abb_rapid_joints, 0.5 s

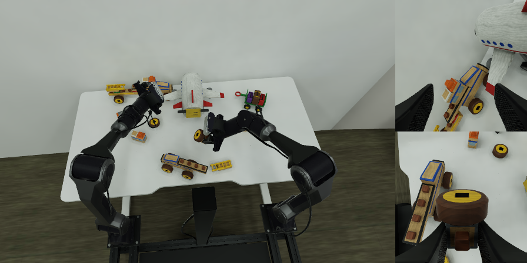R joints 27 93 -63 41 45 -75, 292 -39 189, 16 61 -78, 97 -22 3, 31. L joints -15 101 -70 48 -5 5, 511 159 233, 85 -31 -42, -52 -50 -69, 69. Camera -145 19 1007, 50 -3 -87, -7 -100 -1
T_ROB_R: MoveAbsJ [26.6,92.5,-62.9,40.9,45.3,-75.3], vmax, fine, tool0;
T_ROB_R: g_MoveTo 31.0;
T_ROB_L: MoveAbsJ [-15.0,101.3,-69.8,48.1,-5.4,5.0], vmax, fine, tool0;
T_ROB_L: g_MoveTo 69.2;

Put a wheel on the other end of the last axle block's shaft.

T_ROB_R: g_MoveTo 0.0;
T_ROB_L: MoveAbsJ [-14.0,103.7,-73.7,40.5,1.7,-5.1], vmax, fine, tool0;
T_ROB_L: g_MoveTo 70.2;
